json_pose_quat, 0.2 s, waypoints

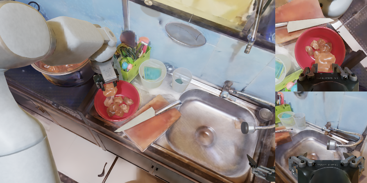R 294 -341 186, 77 22 -60, 27 -96 0, 102. L 483 237 178, 1 0 -100, -49 87 0, 40. Camera 81 74 1007, 44 5 -90, 12 -99 0
{"right": {"position": [0.294, -0.341, 0.186], "rotation": [0.061, -0.885, -0.123, -0.445], "gripper": 0.102}, "left": {"position": [0.483, 0.237, 0.178], "rotation": [0.005, -0.254, 0.967, -0.001], "gripper": 0.040}}

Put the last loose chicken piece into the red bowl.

{"left": {"position": [0.480, 0.227, 0.154], "rotation": [0.000, -0.259, 0.966, 0.000], "gripper": 0.033}}
